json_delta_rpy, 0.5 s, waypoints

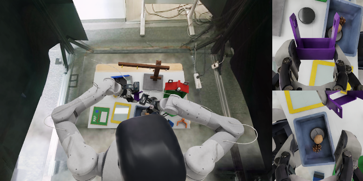R 352 -40 198, 21 60 -77, 92 -39 -5, 74. L 426 23 166, -7 -73 -68, -99 -1 11, 65. Camera 29 17 1239, 39 1 -92, 0 -100 -1

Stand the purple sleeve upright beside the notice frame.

{"right": {"position": {"x": 16.0, "y": 8.0, "z": 20.0}, "rotation": {"roll": 6.1, "pitch": -3.9, "yaw": 3.7}, "grip": 0.60}, "left": {"position": {"x": -22.0, "y": 6.0, "z": 0.0}, "rotation": {"roll": -7.6, "pitch": -3.3, "yaw": -8.4}, "grip": 0.19}}
